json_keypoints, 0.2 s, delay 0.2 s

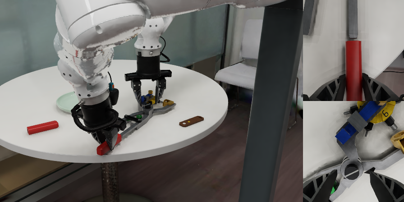R 387 -12 50, 0 0 -100, -64 -77 0, 52. L 347 229 20, 2 -25 -97, -100 -9 0, 20. Camera -180 770 465, 53 -75 -39, -82 -58 0
{"right": {"points": [387.1, -12.4, 169.7, 409.8, 15.3, 49.6, 363.6, -40.1, 49.8]}, "left": {"points": [344.9, 258.8, 135.8, 327.5, 226.7, 19.8, 367.2, 230.4, 19.7]}}

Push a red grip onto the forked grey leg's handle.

{"right": {"points": [387.7, -12.7, 157.2, 410.5, 14.8, 37.1, 364.3, -40.6, 37.4]}, "left": {"points": [345.1, 257.9, 135.8, 337.9, 226.7, 19.7, 357.8, 228.5, 19.7]}}
